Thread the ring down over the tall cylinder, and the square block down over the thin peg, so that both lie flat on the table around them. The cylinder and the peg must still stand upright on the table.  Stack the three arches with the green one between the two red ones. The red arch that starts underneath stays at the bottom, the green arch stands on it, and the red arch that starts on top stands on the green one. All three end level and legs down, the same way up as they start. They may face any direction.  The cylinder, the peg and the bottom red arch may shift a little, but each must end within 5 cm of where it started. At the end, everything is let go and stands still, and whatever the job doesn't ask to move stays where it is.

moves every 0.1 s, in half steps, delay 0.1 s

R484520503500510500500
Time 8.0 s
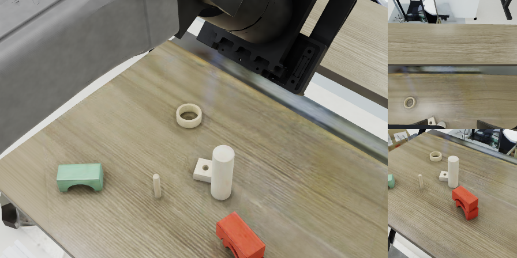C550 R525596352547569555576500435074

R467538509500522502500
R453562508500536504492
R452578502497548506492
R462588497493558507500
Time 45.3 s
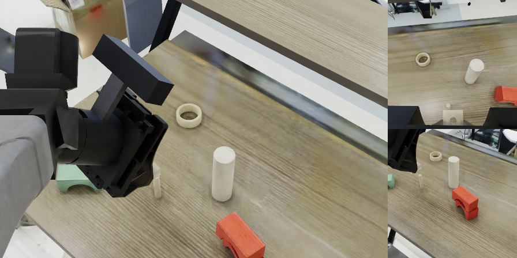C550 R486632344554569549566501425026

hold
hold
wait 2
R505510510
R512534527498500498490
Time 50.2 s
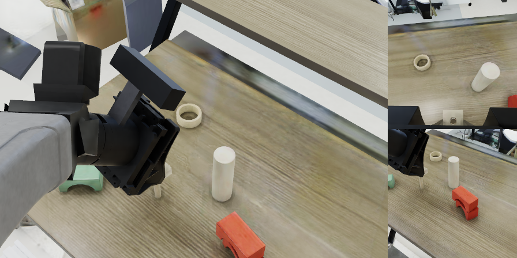C550 R489641351555568549566501425026

R500506496
R498506496
R500506496
R500506496
R498506496
R498506496
R500504496
R500504496
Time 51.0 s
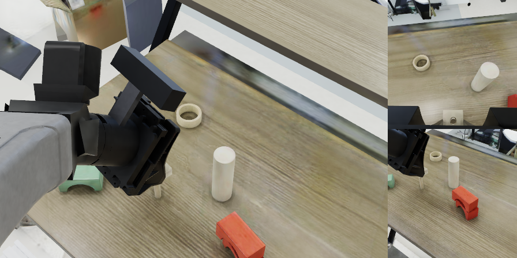C550 R490641351555568548565501424026

R498504496
R498504496
R500502498
R500502498
hold
R500502498500500502490
R498502500502502504490
hold
R498502500505504506490
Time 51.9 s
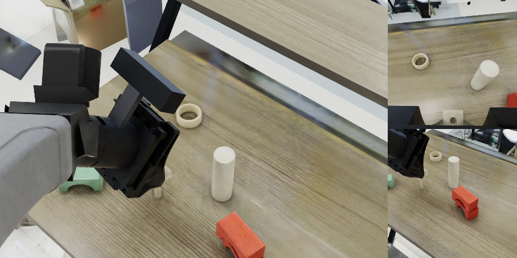C550 R489642350555569548565501424026

R498502500502504504490
hold
hold
hold
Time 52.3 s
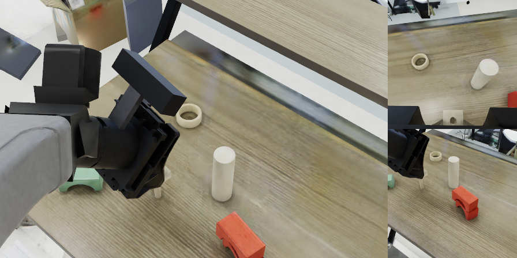C550 R489642350555569548564502423026

hold
R500500502500498500490
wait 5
R498498502
hold
hold
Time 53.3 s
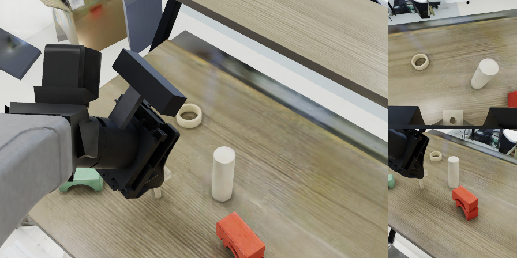C550 R489642350555569548564503423026

hold
hold
hold
R500498504
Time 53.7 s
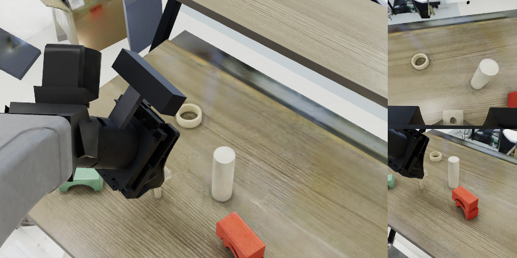C550 R489642350555569548564502423026

R500498504
R500498504
R500498504
R500498504
R500498504
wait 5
R500502500
R500508500496500500490
R500512498494500501490
R500514496492500501490
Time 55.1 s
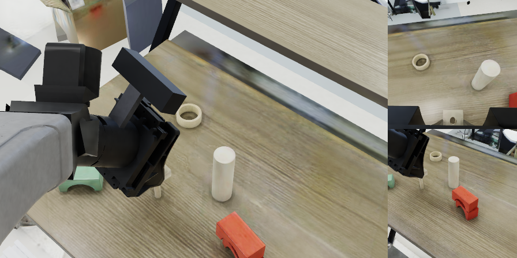C550 R489642351555569548564502423026

R501518490490500501490
R501522488490500501490
R503518488494502499490
R503518486498502496490
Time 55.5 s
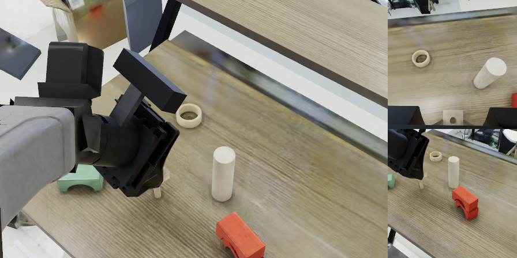C550 R489644351553571546565500424026

R503522484
R502526480
R504530478497502494490
R504526482499502494490
